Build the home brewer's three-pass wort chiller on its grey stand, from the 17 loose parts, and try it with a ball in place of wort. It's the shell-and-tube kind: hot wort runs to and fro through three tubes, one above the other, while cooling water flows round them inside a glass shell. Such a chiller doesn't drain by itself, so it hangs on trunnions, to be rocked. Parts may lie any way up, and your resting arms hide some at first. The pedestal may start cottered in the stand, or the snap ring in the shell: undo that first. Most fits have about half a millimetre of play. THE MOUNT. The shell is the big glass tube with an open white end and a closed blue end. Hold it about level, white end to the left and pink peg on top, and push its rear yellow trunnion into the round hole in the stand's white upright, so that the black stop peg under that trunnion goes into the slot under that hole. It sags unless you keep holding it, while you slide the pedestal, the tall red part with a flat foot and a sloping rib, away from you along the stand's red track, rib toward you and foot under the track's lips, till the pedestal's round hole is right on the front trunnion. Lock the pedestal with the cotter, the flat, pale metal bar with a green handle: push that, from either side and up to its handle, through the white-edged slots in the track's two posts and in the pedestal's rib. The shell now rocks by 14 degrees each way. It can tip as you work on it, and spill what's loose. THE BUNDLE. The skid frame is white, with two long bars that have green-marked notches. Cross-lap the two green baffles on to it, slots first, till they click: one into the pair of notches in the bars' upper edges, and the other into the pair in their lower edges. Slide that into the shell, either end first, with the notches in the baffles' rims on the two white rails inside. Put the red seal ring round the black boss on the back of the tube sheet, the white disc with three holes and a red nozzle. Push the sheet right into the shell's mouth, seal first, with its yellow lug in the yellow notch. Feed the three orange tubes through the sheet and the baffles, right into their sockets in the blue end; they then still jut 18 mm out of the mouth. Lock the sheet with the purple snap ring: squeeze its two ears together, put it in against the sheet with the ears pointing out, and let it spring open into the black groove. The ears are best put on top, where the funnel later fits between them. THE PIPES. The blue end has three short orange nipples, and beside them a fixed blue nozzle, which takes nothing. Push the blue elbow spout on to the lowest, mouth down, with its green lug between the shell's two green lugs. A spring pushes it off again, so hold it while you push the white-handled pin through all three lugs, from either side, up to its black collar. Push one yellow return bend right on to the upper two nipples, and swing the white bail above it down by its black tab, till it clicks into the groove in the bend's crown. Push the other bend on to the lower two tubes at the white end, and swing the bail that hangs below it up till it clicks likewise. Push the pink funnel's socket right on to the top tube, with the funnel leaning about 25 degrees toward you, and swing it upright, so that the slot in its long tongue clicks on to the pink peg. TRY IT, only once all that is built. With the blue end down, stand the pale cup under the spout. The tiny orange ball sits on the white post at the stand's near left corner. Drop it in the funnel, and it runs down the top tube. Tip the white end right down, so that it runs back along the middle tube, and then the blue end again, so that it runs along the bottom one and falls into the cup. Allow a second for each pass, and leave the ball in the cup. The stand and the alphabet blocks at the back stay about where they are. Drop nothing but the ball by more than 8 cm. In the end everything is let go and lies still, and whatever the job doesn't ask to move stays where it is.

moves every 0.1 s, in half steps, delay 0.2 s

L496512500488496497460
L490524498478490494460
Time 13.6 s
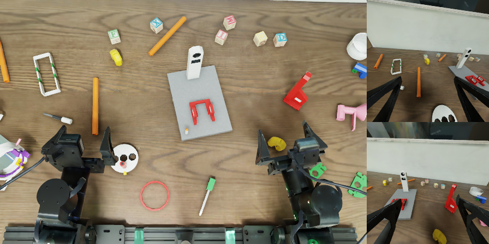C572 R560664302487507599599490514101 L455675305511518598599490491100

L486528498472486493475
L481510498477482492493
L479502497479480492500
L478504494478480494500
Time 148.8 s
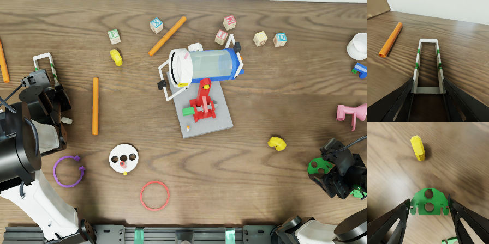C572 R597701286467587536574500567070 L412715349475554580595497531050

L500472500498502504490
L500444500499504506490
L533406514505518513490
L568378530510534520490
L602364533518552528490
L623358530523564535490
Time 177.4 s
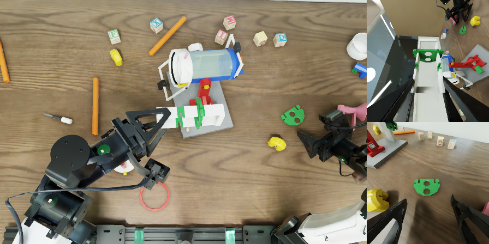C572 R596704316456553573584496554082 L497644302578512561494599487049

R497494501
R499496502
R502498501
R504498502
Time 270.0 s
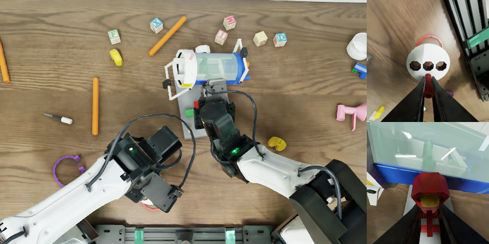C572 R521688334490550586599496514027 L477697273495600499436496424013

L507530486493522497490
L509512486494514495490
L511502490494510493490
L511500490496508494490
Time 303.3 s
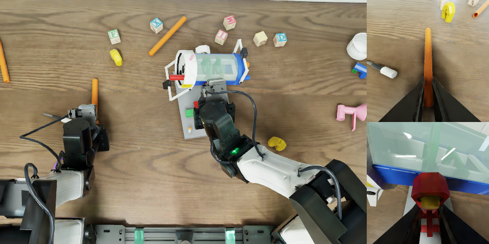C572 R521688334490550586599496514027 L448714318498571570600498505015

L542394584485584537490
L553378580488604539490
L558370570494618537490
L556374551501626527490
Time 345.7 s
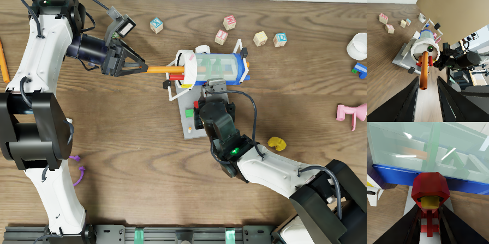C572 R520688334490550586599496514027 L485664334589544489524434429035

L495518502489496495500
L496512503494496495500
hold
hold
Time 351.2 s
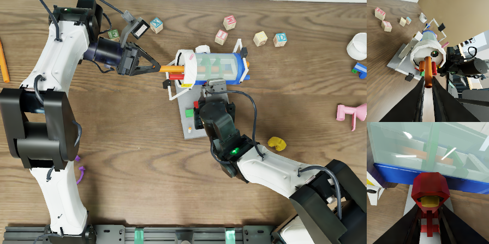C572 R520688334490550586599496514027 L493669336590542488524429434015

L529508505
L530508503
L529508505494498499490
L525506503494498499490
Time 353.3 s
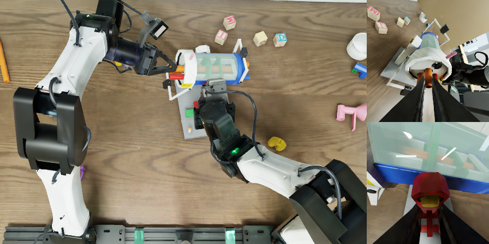C572 R520688334490550586599496514027 L503671337590543488525430433015

L512502503
L505502503
L505502503
L505502503
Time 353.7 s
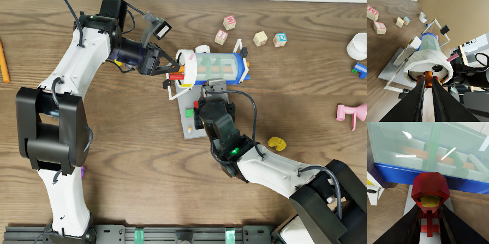C572 R520688334490550586599496514027 L505671338590543488525429434015

L505502503
L505502503
L505502503
L505502503
L505502503
L505502503
L505502503
L505502503
L505502503
L505502503
L505502503501500498514
L505502503501500498507
L504502500
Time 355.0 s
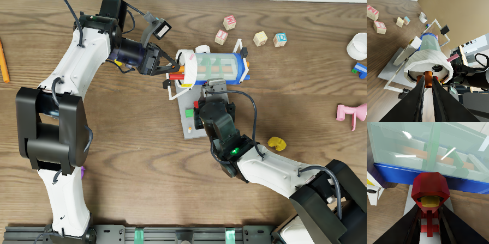C572 R520688334490550586599496514027 L505672338590542488525429434016

hold
L496500500
L496500500
L496500500
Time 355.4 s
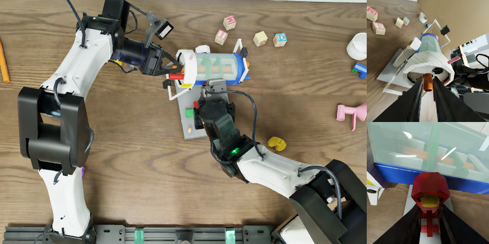C572 R520688334490550586599496514027 L506672338590542488525429434022

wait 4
L484496506500498500510
L470494512503496499510
L466490515504496500505
L468488516507498499500
L478484514510500498500
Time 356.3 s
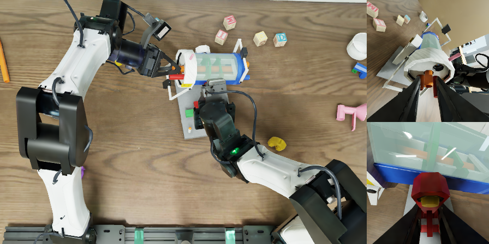C572 R520688334490550586599496514027 L503672338590543489526427437031

L482480516512502497500
L482480516512502499500
L481480517512502497500
L480484519512500497500
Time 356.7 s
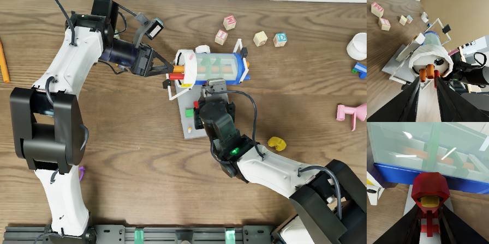C572 R520688334490550586599496514027 L499670337590543489527427437031

L479488517510500498500
L478496514507500499500
L478502514506500501500
L466504524512494503500
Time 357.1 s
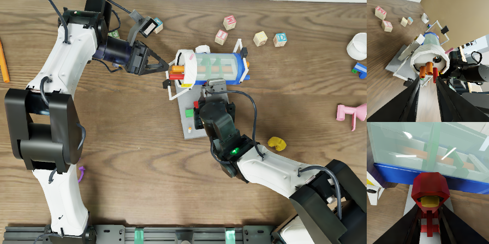C572 R520688334490550586599496514027 L497669338590543489527428437031

L455500534519490507500
L422524547524478516500
L395552552524470525500
L370566549519460531500
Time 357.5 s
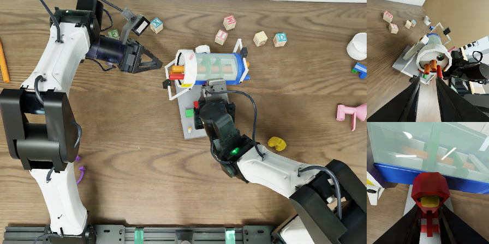C572 R520688334490550586599496514027 L491672342590544497531433433031

L358564548517454535500
L347558542516448536500
L342556538515444538500
L335552526513440537500
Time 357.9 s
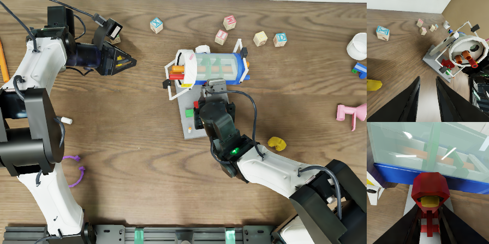C572 R520688334490550586599496514027 L470687351580555522555447436031

L332548518512438535500
L325540505512434535500
L322534497513432533500
L321524481511428532500
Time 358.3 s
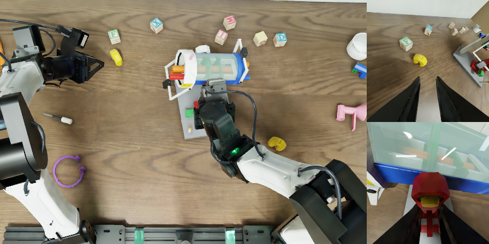C572 R520688334490550586599496514027 L445699356559563550580464452031

L319516471512426530500
L320506454513424528500
L320498441516422527500
L328488423517420526500
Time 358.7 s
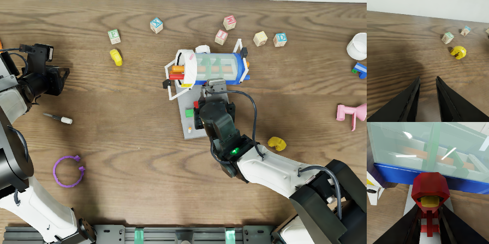C572 R520688334490550586599496514027 L418705353527564572596481481031

L334482410517418524500
L361496421513428519500
L381514434507436512500
L424518484504460506500
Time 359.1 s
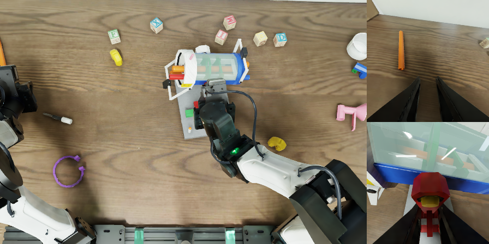C572 R520688334490550586599496514027 L393706342489556582598494518031

L453526524499478502500
L473520529499488502500
L474494527504490506500
L476482517506492507500
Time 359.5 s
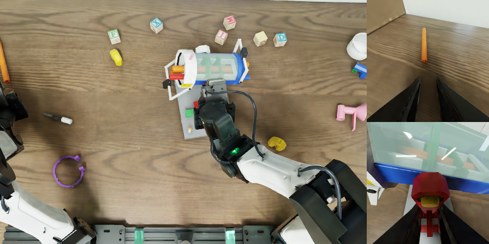C572 R520688334490550586599496514027 L386711341478556580595495530031

L477484516504492506500
L479484517504492506500
L479484517504494506500
L483488512502494505500
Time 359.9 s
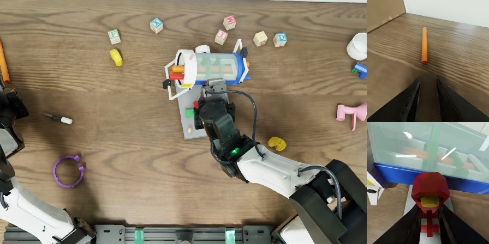C572 R520688334490550586599496514027 L385710342476555580595495531031

L490496506
L496500503
hold
hold
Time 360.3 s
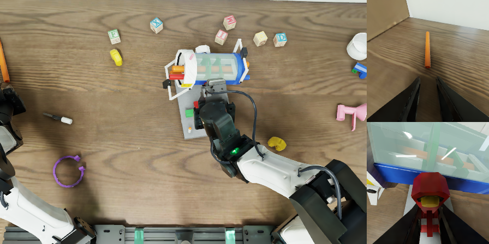C572 R520688334490550586599496514027 L383709344473554580594497534031

hold
hold
L495508515
L489516528
L485522537
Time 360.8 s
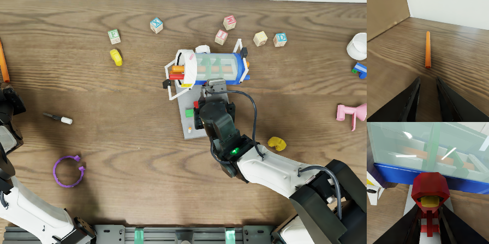C572 R520688334490550586599496514027 L383709345473554580594497534031

L484524539501502498500
L486520535
L489518528
L493514523
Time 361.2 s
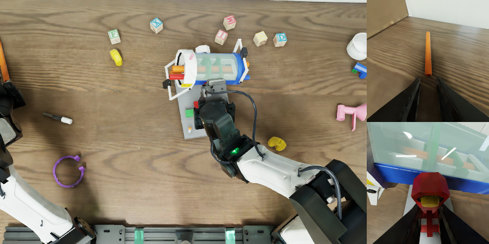C572 R520688334490550586599496514027 L380713351473554580594497533031

L494512522
L496508514
L498506504
L500504500
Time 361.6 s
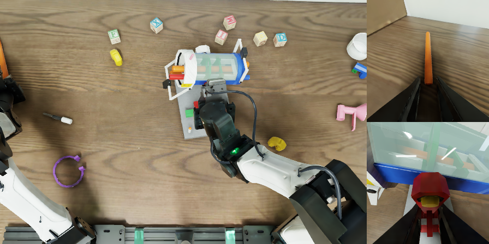C572 R520688334490550586599496514027 L379715355474553581594497533031

hold
hold
L501504498
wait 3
L501502498500500500469
L501502498500500500469
L501502498500500500486
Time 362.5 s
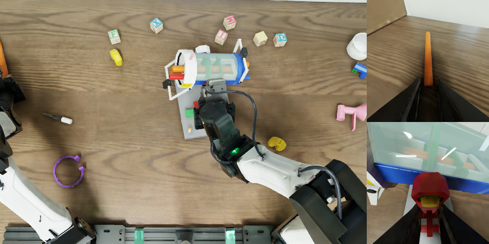C572 R520688334490550586599496514027 L379715355474553580594497533015

L501502498500500500486
L501502498500500500486
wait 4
L505464503503504499490
L510424507506508501490
L542408524495532511490
L573400541483556523490
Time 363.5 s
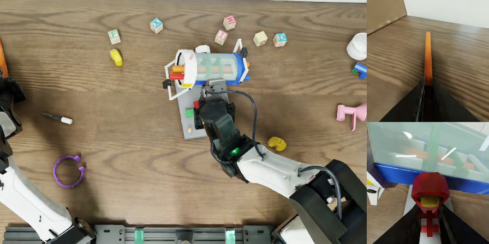C572 R520688334490550586599496514027 L379715355474555580594496533015

L615394557478586536490
L643394559480606542490
L657386542489618541490
L661376525497622539490
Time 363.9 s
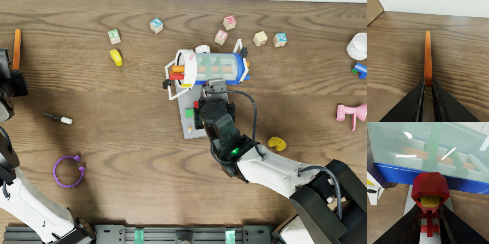C572 R520688334490550586599496514027 L394708357497570571600503502015

L658362507509622533490
L654350498520618527490
L646342481531612519490
L644340467534606512490
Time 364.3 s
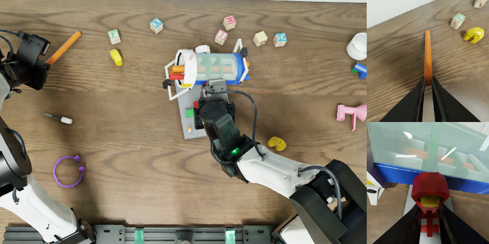C572 R520688334490550586599496514027 L419697353529580552583506445015

L638340452537600506490
L634340446539596501490
L627340438545590495490
L621342436549584490490
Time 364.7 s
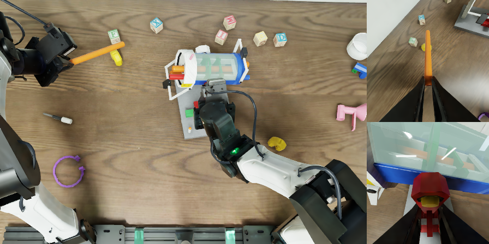C572 R520688334490550586599496514027 L439679343551580533547507412015

L608366441544570492490
L597388444538558494490
L580436472525534494490
L566472496513516491490
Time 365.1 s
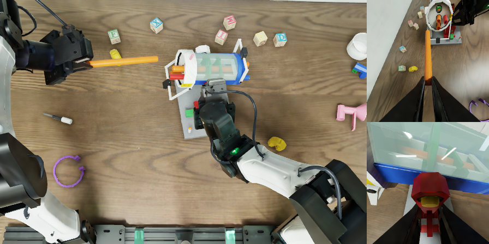C572 R520688334490550586599496514027 L454664334563575521513516402015

L544482501507506490490
L527484491499502488490
L522484486499502488490
L524482487499502488490
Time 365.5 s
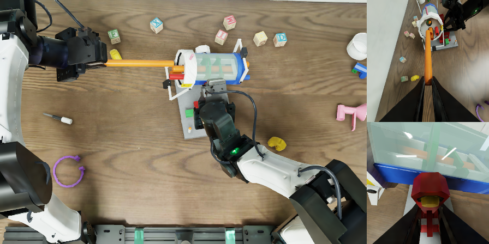C572 R520688334490550586599496514027 L459663335564574521506522403015

L524484487501502489490
L524482487501502489490
L521484488501504489490
L523482489501504489490
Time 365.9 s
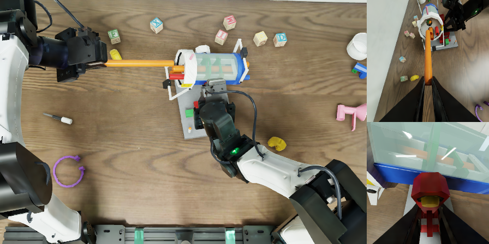C572 R520688334490550586599496514027 L459663335564574521507521403015

L523484489501504489490
L520484490501504489490
L521484492502504490490
L520486494502506490490
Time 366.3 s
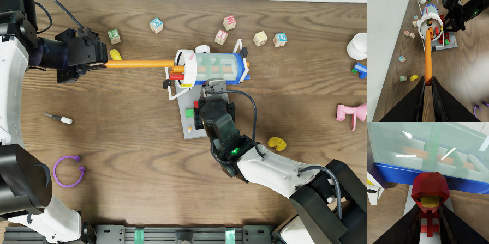C572 R520688334490550586599496514027 L460663334564574521508520402015

L518486495502506490490
L518486495502506490490
L517486497504506491490
L517486497504506491490
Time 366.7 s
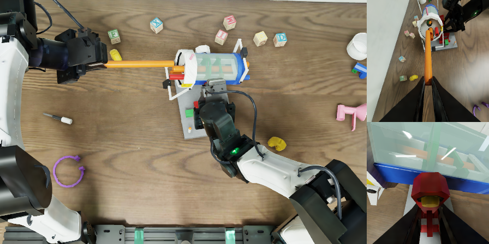C572 R520688334490550586599496514027 L460662334564574521508520402015

L517486497502506492490
L517486497502506492490
L518486500504506491490
L518486500504506491490
L516486499504506491490
L517486497502506492490
L517488497502506492490
L518486500504506491490
L491500505501504498490
L464514510499504506490
L466510511499504506490
L464510516502504505490
L468498511505500513490
L476482504506496516490
L476484504505494518490
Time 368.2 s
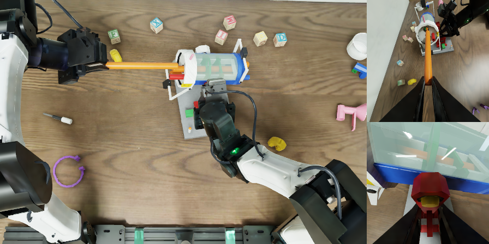C572 R520688334490550586599496514027 L462661332569571517505519402015

L471484504505494518490
L473492509507492514490
L478502514506492510490
L481508513504490511490
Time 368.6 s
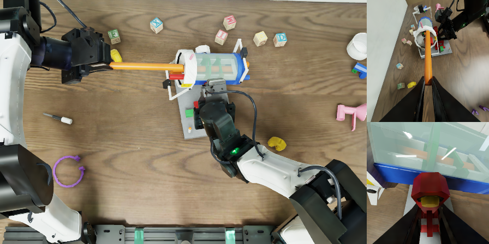C572 R520688334490550586599496514027 L465659331570570515503519402015

L478516509500490513490
L480518510498490513490
L482520514498490513490
L482518514498492513490
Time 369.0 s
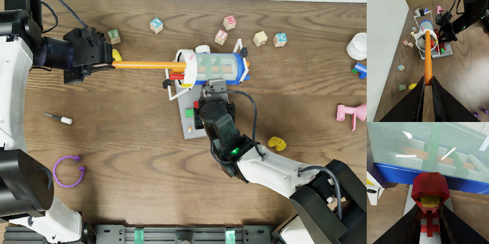C572 R520688334490550586599496514027 L466658331570569517504521402015

L482518514498492513490
L482518516498492513490
L482520516498492513490
L482520516498492513490
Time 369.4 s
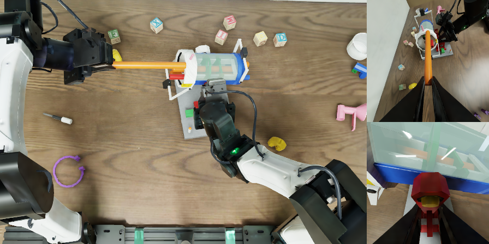C572 R520688334490550586599496514027 L466658331570569518504521402015

L482520516497494512490
L482518516497494512490
L482518516498494513490
L482518516498494513490
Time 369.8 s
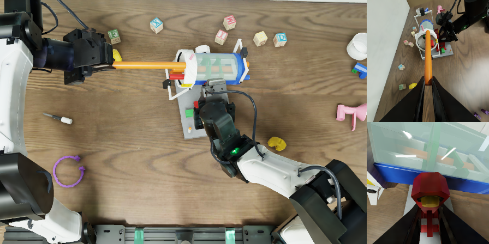C572 R520688334490550586599496514027 L466658331570569518505521402015

L482518516498494513490
L482518516498494513490
L482518516498494513490
L482518516498494513490
L477518516498494513490
L471516515498494513490
L466514515498494513490
L464514516500492513490
L459512516500492513490
L454512513499492515490
L451510514499492515490
L445508518502492514490
L447510519504492515490
L448514522503492517490
L448518522502492519490
L448518522502492519490
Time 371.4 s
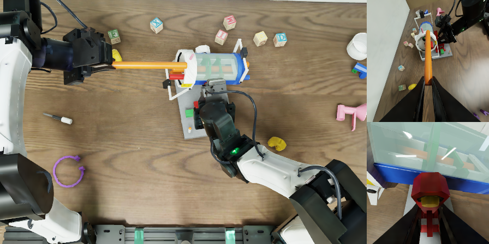C572 R520688334490550586599496514027 L466657330571568517504521402015

L446520521500490518490
L446520521500490518490
L455522516500492518490
L468520511499496517490
